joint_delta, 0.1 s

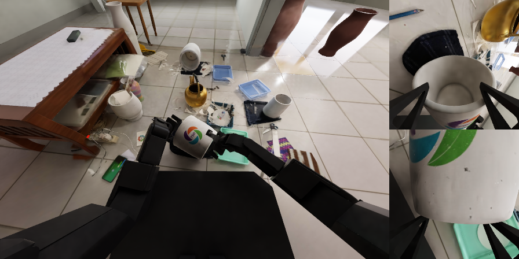R joints -14 26 45 -87 -24 20 49, 460 -76 172, 25 43 -87, 86 -51 0, 100. L joints 11 -4 -12 88 58 56 -49, 551 138 204, 43 -34 -84, 68 -49 55, 99. Torso joints 327. Base. Camera 218 27 772, 50 0 -86, 1 -100 0

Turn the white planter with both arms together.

R450517522545487593466500 L462540535545484539552501 B500500500
